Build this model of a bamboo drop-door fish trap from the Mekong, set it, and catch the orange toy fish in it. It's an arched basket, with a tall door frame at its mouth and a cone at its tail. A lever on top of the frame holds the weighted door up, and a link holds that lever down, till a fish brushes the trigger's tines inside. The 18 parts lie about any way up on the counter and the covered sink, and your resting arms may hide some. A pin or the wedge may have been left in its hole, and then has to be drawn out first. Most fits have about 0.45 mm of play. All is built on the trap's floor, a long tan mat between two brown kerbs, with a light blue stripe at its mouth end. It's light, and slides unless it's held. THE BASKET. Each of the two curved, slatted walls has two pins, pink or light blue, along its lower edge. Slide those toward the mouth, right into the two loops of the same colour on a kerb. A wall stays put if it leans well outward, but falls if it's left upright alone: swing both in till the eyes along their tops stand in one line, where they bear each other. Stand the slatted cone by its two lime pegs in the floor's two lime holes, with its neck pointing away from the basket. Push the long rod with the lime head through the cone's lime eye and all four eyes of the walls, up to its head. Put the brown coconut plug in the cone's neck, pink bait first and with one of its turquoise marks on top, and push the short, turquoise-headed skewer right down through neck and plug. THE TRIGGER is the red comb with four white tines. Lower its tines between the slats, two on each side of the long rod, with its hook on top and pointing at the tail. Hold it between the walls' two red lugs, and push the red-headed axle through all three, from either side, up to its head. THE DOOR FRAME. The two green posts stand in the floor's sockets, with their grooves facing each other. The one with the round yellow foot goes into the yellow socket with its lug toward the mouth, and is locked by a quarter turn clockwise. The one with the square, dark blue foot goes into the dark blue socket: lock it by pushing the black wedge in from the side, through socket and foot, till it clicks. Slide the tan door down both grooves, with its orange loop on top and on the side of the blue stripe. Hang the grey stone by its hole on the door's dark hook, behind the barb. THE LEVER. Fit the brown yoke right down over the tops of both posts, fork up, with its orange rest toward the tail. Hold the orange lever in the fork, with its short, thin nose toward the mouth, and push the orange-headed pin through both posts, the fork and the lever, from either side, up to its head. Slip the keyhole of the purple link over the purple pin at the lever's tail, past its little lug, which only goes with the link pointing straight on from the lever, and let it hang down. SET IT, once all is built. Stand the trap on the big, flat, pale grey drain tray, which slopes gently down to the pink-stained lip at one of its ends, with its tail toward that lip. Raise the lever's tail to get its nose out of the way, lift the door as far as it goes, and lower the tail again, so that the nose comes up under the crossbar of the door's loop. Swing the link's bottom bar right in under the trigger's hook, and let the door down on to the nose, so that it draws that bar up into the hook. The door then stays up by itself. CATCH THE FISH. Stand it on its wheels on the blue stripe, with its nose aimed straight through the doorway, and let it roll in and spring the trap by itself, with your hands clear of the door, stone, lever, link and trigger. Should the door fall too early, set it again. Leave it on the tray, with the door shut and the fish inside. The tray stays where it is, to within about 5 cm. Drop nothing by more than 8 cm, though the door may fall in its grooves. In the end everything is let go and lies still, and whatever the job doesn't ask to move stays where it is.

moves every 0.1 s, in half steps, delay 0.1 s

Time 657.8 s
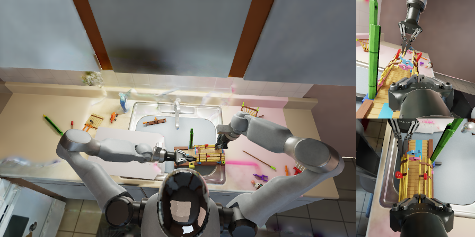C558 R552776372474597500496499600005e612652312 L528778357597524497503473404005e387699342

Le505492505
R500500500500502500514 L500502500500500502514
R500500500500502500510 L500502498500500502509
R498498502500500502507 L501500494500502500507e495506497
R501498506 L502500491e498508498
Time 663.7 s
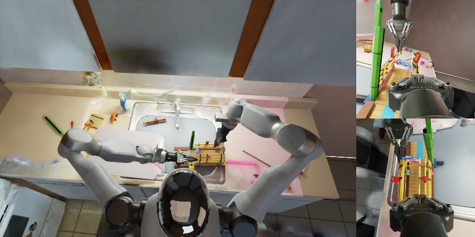C558 R551776376475594479497521598005e603655326 L529779357597525497504474403004e388700343

R497500496506500501496 L498500509485500499497
R497500494506500501496 L499500506488500500497
R497500496506500501496 L499502506490500500500
R499500496 L500502508492500500500
R497500496504500501496 L499502504492500500500
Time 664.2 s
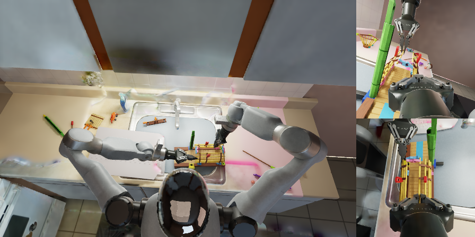C558 R551776375475595483497517599005e605654323 L529779359597524494503464407000e389700344

hold
hold
hold
hold
R500500498500500500514 L500502498498500500514
R500500498500500500510 L500502498498500500514
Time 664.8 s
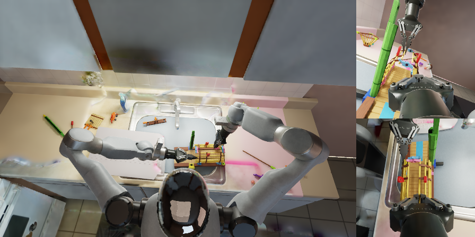C558 R551777374475595484497515599006e605654322 L529779359597523494503462407000e389700344

R498498500500500500508 L500502498500500500512
L500500498500500500505
hold
hold
hold
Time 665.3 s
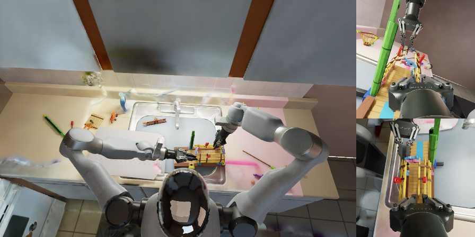C558 R550776374475595484496515599014e605654322 L529779359597524494503462408013e389701344

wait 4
R500500502
R501500504
R499500506
R499502506
R499502504 L500498502
L501498506
L502498510
